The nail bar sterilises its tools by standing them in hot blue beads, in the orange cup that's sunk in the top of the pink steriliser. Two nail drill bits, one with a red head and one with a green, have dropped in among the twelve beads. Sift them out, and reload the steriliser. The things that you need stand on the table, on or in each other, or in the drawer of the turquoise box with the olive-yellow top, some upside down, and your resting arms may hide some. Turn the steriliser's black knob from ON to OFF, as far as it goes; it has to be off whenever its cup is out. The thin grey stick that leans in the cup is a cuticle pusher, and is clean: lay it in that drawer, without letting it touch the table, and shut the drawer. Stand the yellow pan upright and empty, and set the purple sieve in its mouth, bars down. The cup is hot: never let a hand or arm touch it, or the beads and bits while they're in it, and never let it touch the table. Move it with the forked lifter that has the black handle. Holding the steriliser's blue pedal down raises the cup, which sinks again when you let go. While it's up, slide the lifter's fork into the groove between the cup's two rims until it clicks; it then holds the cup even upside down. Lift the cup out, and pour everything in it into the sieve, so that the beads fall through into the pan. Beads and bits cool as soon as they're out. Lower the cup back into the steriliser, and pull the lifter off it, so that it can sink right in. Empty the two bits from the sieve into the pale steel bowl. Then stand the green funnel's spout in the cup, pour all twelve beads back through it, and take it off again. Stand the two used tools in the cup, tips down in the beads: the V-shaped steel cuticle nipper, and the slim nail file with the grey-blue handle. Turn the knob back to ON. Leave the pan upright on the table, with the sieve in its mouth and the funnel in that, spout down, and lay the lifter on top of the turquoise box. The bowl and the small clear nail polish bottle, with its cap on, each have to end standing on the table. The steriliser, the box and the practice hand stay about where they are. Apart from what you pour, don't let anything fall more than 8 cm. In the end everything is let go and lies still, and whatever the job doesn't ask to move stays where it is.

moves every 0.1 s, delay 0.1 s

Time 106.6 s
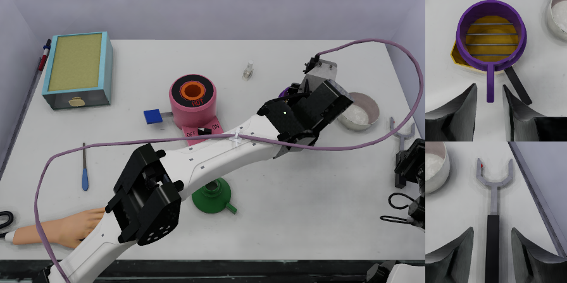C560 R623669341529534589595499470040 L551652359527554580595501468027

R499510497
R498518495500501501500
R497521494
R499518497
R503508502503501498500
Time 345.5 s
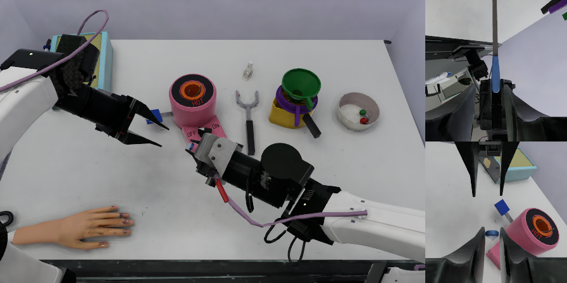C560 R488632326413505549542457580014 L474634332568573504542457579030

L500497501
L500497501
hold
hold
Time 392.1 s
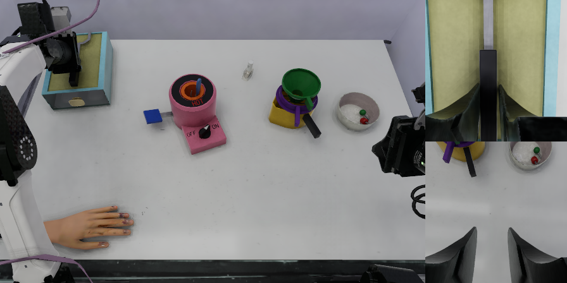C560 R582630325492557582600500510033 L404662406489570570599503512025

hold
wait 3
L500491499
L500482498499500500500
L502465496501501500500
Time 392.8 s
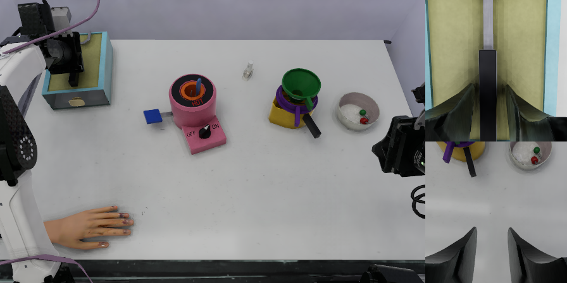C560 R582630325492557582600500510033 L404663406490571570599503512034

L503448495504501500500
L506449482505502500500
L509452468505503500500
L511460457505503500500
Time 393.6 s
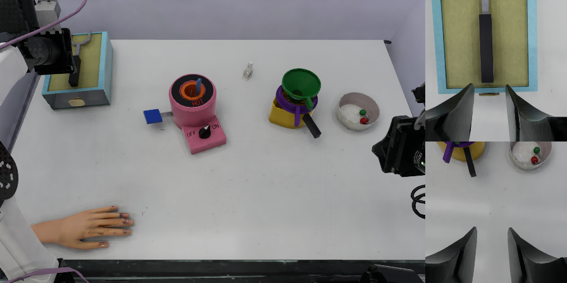C560 R582630325492557582600500510033 L407649391492569572600502509034

L508482472505503500500
L508475475507503500500
L509477473507503500500
L511484463504503500500
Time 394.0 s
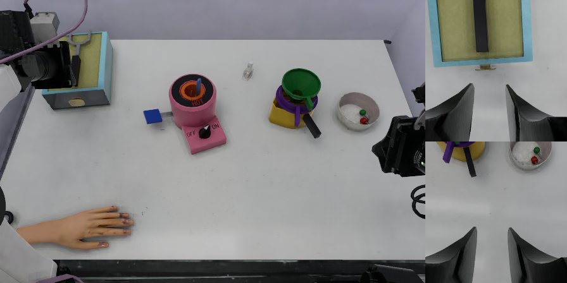C560 R582630325492557582600500510033 L410647380495569573600501506034

L508486472503503500500
L509484472504503500500
L510487469504504500500
L512492459502504499500
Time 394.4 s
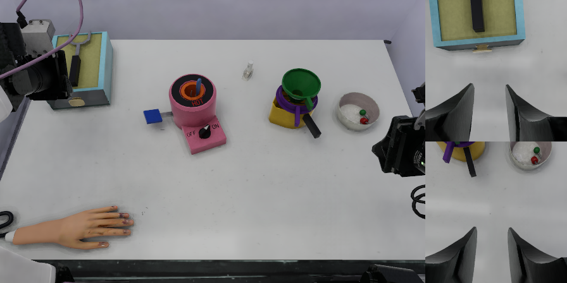C560 R582630325492557582600500510033 L412643369496566575600501504034

L509489470502503499500
L509487470502503499500
L510492466501503499500
L512498456499504499500
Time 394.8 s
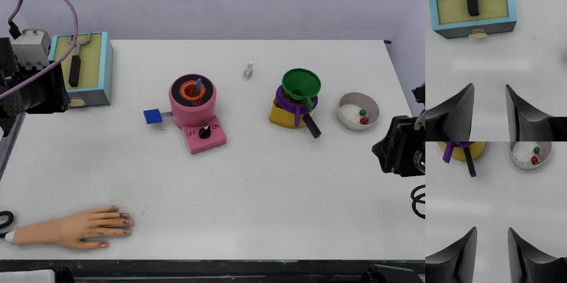C560 R582630325492557582600500510033 L414639361498563578600501501034

L510497465499503499500
L509493466500503500500
L510495464500503500500
L511498457499503499500
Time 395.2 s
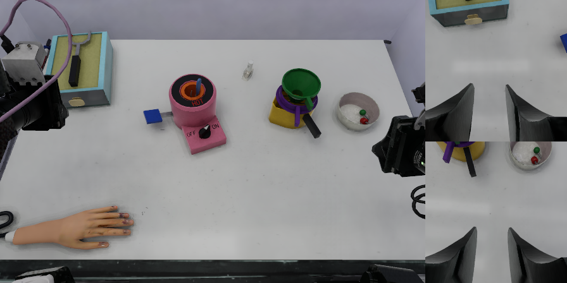C560 R582630325492557582600500510033 L417636348500561580600501499034

L512494456500504499500
L512493461500504499500
L510498466499504499500
L509503471497503499500
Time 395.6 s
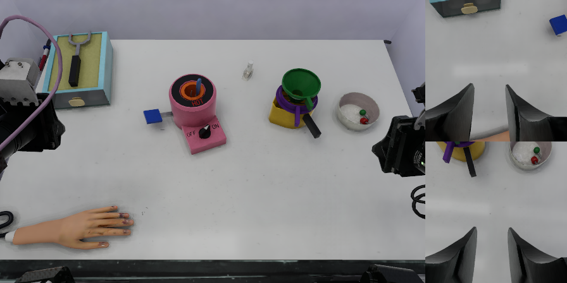C560 R582630325492557582600500510033 L420631336502556583600501496034

L507505476496502499500
L505506484495502499500
L505506486496502499500
L505507488496502499500
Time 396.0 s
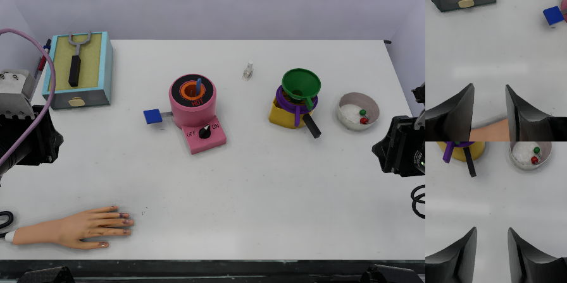C560 R582630325492557582600500510033 L421630330504555583600501495034

L505505487497501499500
L504503488497501499500
L504504488497501499500
L505505489497502499500
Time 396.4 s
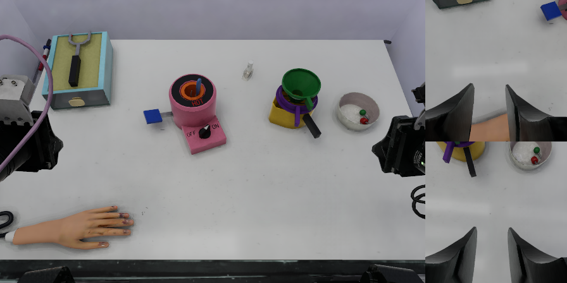C560 R582630325492557582600500510033 L422629327504555583600501494034

L504505491497502499500
L504505493496502499500
L503506496496501499500
L502506497496501499500
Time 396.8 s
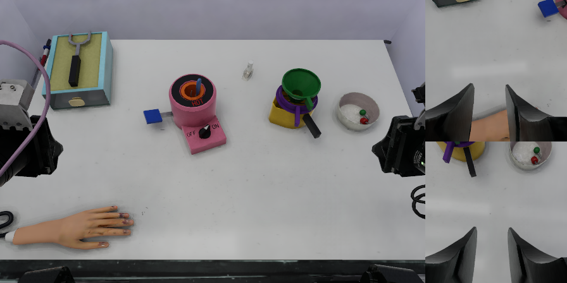C560 R582630325492557582600500510033 L423629325505555583600501493034

L502505498497501499500
L501505499497501499500
L501504499
L500503500
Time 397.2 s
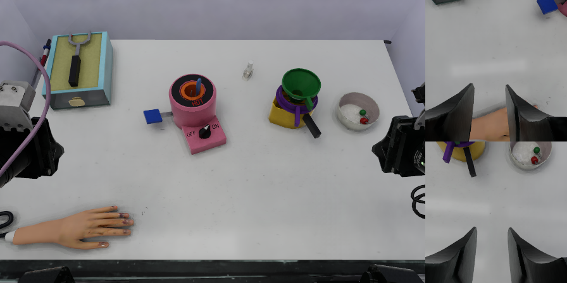C560 R582630325492557582600500510033 L423630324506556583600501492034

hold
hold
hold
hold
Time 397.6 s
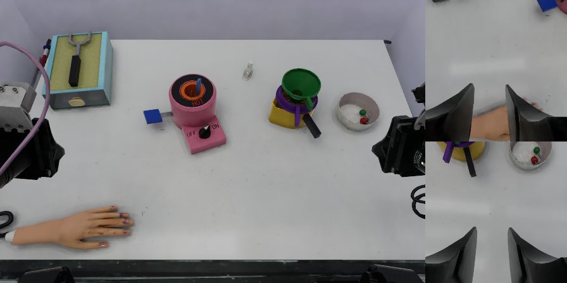C560 R582630325492557582600500510033 L423630324506557582600500492034

L500498500
L500498500
L500498500
L500498500
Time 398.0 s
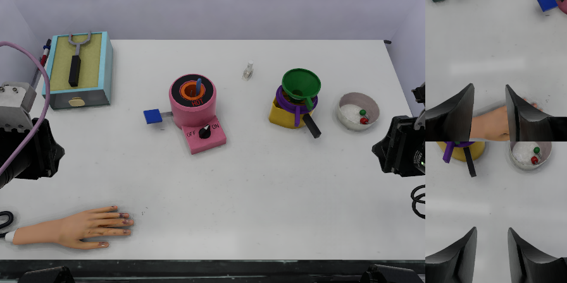C560 R582630325492557582600500510033 L423631324506557582600500492034

hold
hold
hold
hold
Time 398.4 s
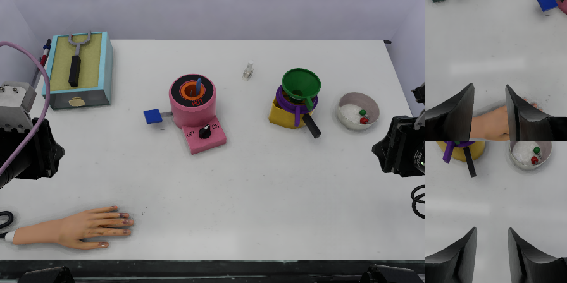C560 R582630325492557582600500510033 L423631324506557582600500492034

hold
hold
hold
hold
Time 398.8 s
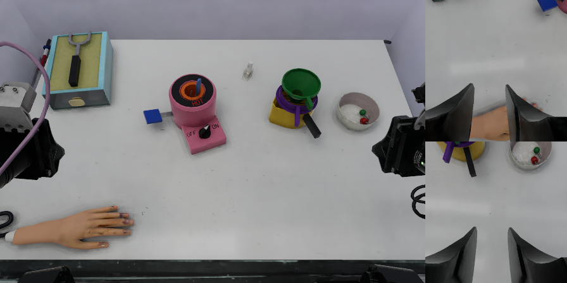C560 R582630325492557582600500510033 L423631324506557582600500492034

hold
hold
hold
hold
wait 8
done
